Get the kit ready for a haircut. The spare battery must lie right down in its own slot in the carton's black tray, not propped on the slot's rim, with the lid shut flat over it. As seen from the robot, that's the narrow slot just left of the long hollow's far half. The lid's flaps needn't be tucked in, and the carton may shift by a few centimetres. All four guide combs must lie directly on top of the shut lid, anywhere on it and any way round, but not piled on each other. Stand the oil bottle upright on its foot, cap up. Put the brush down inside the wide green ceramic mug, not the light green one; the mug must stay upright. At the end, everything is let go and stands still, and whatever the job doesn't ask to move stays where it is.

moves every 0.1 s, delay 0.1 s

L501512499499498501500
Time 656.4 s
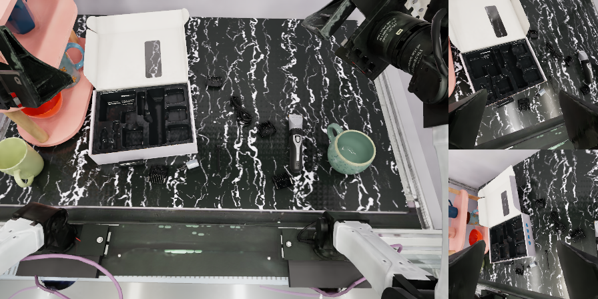C563 R543584346468538587577564500086 L430590329538539584591470473086

L502525497497495502500
L503537496496493504500
L503538497497491504500
L499533502499489504500
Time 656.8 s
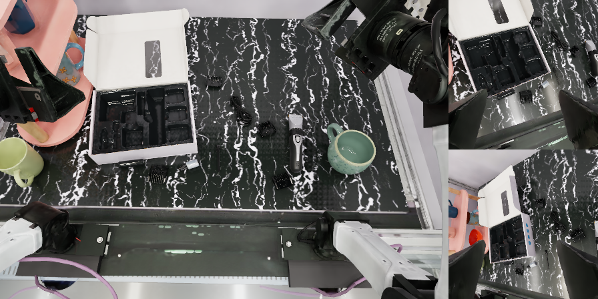C563 R543584346468538587577564500086 L432600327536547581593472475086

L497532505499487504500
L497532506499487504500
L499534505499487503500
L498522505501489501500
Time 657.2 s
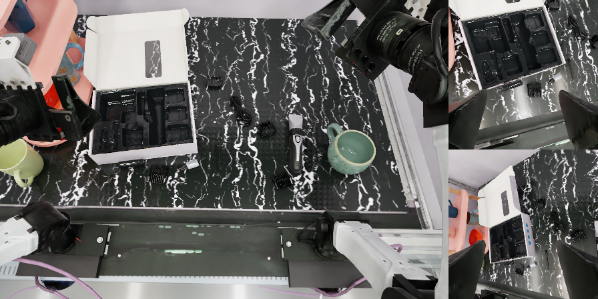C563 R543584346468538587577564500086 L433615326527555579596478483086

L499522505501489502500
L501523505500490502500
L504533504498490504500
L503529504498491504500
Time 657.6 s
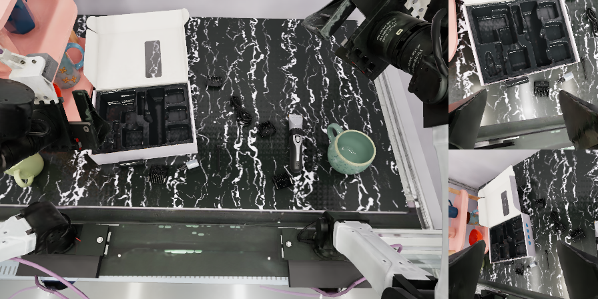C563 R543584346468538587577564500086 L433625325518559579598483490086

L503531504498491504500
L503531503499490503500
L504536502498490503500
L505540501498490504500
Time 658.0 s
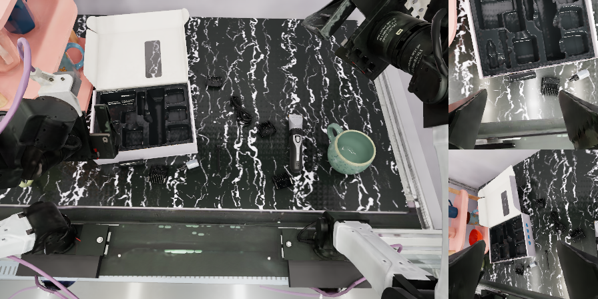C563 R543584346468538587577564500086 L434637325509565576599489497086

L505540502498490504500
L506539502498490503500
L506536502499490502500
L506531503500491501500
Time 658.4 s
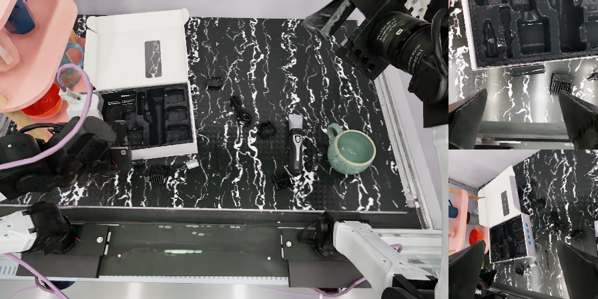C563 R543584346468538587577564500086 L435652323499571571600497504086

L505527503501492500500
L504521504502494500500
L504512505503495499500
L504509505503496499500
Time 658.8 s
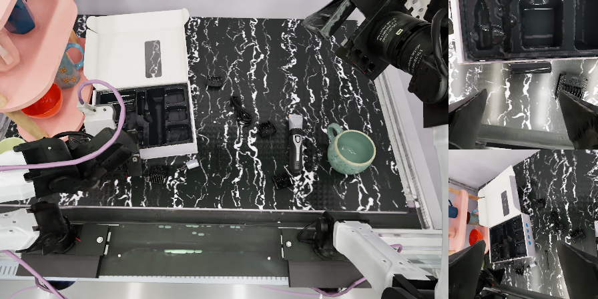C563 R543584346468538587577564500086 L436662323492574567599501510086

L502508504503497500500
L501508503503498500500
L500508502502498501500
L500507502502498501500
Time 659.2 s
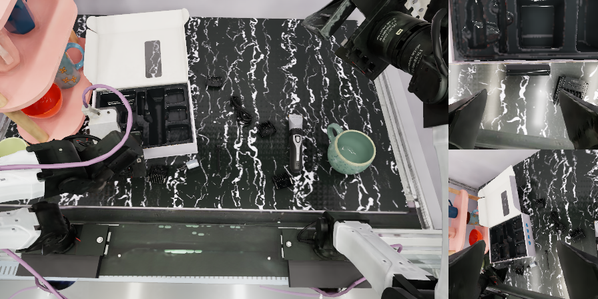C563 R543584346468538587577564500086 L437666323491574567599500513086

L500507502502498501500
L500508501502499502500
L499505501502499502500
L499502502503499501500
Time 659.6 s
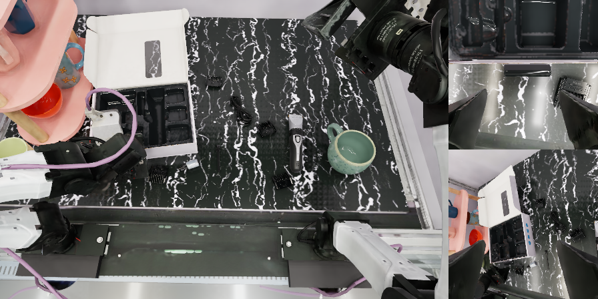C563 R543584346468538587577564500086 L438668323491574566599500514086

L498499502503499501500
L497499502503499501500
L497498502503499502500
L497498502503499502500
